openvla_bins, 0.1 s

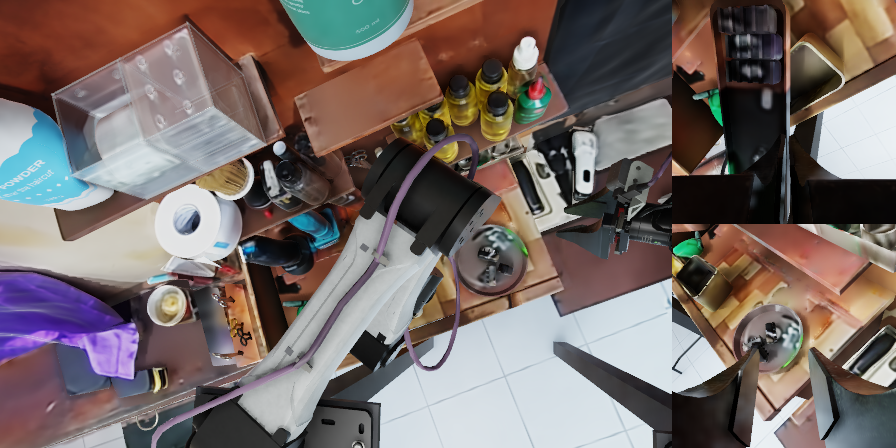R 372 -4 834, -83 -19 52, 41 -84 35, 41. L 79 133 874, 14 -20 97, 95 30 -7, 3. Camera 1070, -27 -15 -95

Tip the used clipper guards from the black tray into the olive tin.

128 128 128 128 128 128 118 119 142 131 117 124 140 0
